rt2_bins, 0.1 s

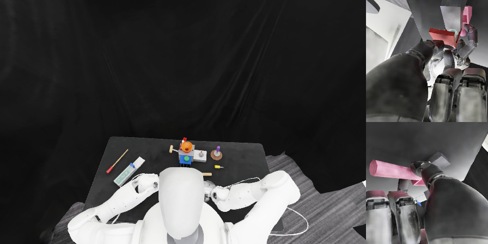R 298 -79 38, -7 50 -87, -97 -23 -5, 13, tips -30 -83 197, -30 -104 196, -19 -75 100, -1 -79 94, 18 -86 82. L 281 6 135, -21 -52 -83, 74 -64 21, 7, tips -39 87 192, -39 101 192, -27 76 99, -7 78 93, 13 87 85. Camera -89 -5 1209, 64 0 -77, 1 -100 0

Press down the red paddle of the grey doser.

0 128 128 128 128 128 128 254 128 128 128 128 128 128 128 128 128 128 128 128 128 128 128 128 128 128 128 128 128 240 128 128 128 128 128 128 128 128 128 128 128 128 128 128 128
